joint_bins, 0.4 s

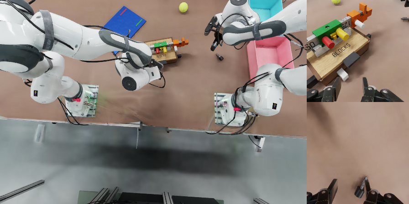R joints -100 14 121 -153 -27 138 -17, 364 -373 119, -3 -9 -100, 88 -48 2, 48. L joints -92 3 14 -143 81 152 -122, 166 8 140, 58 -33 -74, -50 -87 0, 40. Camera -246 9 1035, 22 1 -98, 6 -100 0

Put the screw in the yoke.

112 138 108 115 132 141 125 143 128 128 128 128 128 128 128 121
